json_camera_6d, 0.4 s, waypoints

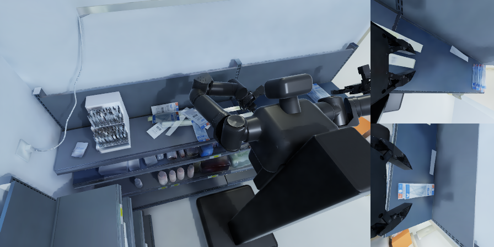R 1000 -218 1252, -17 -6 98, 96 -25 15, 103. L 474 -85 1316, 48 26 84, 48 72 -50, 58. Camera 1027, 0 -60 -80
{"right": {"position": [1.000, -0.218, 1.252], "rotation": [-0.240, -0.965, -0.104, 0.955, -0.254, 0.152], "gripper": 0.103}, "left": {"position": [0.474, -0.085, 1.316], "rotation": [0.734, -0.640, -0.226, 0.476, 0.723, -0.501], "gripper": 0.058}}

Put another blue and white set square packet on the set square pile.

{"right": {"position": [1.000, -0.218, 1.251], "rotation": [-0.240, -0.965, -0.104, 0.955, -0.254, 0.153], "gripper": 0.103}, "left": {"position": [0.465, -0.110, 1.279], "rotation": [0.732, -0.642, -0.227, 0.474, 0.720, -0.507], "gripper": 0.103}}
